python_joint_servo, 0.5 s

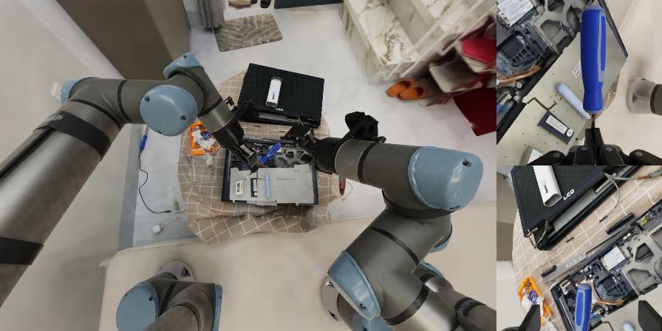R joints -48 -71 -130 -29 91 78, 440 -83 179, 48 44 -76, -41 -65 -64, 87. L joints -91 -96 -100 -105 59 49, 388 30 128, -44 -50 -74, -49 -56 67, 4. Camera 229 24 628, 31 4 -95, 6 -100 -3
right.servo_j([-0.831, -1.232, -2.267, -0.509, 1.580, 1.362])
right.gripper.move(0.087)
left.servo_j([-1.581, -1.672, -1.738, -1.830, 1.038, 0.853])
left.gripper.move(0.004)

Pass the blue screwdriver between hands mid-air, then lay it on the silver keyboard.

right.servo_j([-0.762, -1.279, -2.316, -0.387, 1.603, 1.533])
right.gripper.move(0.088)
left.gripper.move(0.000)
